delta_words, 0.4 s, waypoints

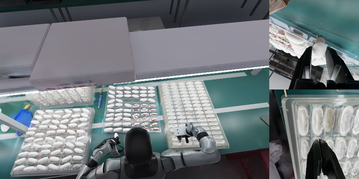R 294 953 277, -16 99 -1, -2 1 100, 0. L -157 1011 285, 17 79 59, -92 34 -20, 22. Camera 1079, -2 82 57, 100 3 0

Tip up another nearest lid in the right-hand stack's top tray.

R near 1 tipleft 1 L left 61 down 3 near 33 ccw 7 tipleft 12 close 7
